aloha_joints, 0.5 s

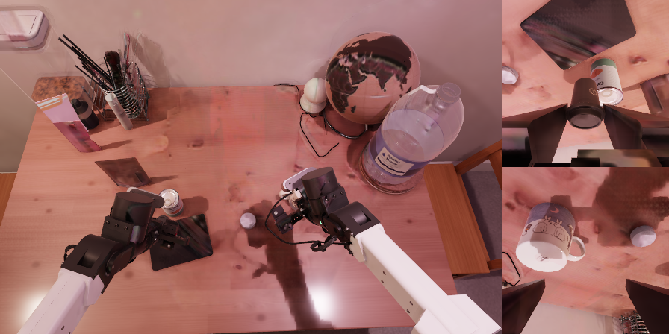R joints 24 100 78 -34 0 -5, 408 -113 134, 47 24 -85, -49 87 -3, 87. L joints -19 84 67 -43 -1 0, 351 193 160, 46 -13 -88, 29 96 1, 35. Camera 150 6 865, 43 -2 -90, -2 -100 1
[-0.323, 1.460, 1.175, -0.742, -0.022, -0.009, 0.40, 0.420, 1.753, 1.362, -0.594, -0.004, -0.092, 0.99]

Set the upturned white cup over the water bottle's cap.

[-0.323, 1.460, 1.175, -0.742, -0.022, -0.009, 0.00, 0.283, 1.837, 1.516, -0.829, -0.092, -0.256, 1.00]
